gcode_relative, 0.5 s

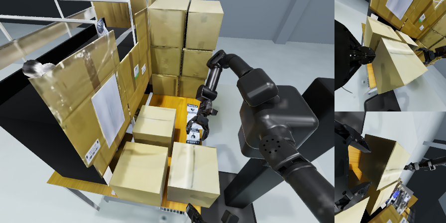R 277 -13 227, 23 86 -45, 88 0 47, 103. L 285 363 233, 45 -69 -57, -78 0 -63, 0. Camera 361 552 1041, 11 -69 -72, -99 -16 1

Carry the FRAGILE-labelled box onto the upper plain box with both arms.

T1 G91 G1 X-20.9 Y-0.5 Z-14.9 A1.9 B-4.3 C0.9 S103.0
T2 G91 G1 X-25.6 Y-7.5 Z-9.3 A-1.7 B-3.0 C-1.4 S0.0
